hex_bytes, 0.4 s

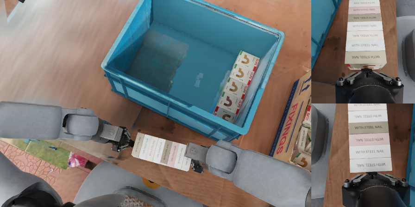R 137 1042 100, -17 98 8, 29 -2 96, 0. L -81 1050 156, 47 88 -9, -27 4 -96, 0. Camera 1098, 0 95 30, 100 0 0

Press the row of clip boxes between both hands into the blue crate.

8007F780F80F7FF7F9FFF7FB80A80A80F8027F8FFF
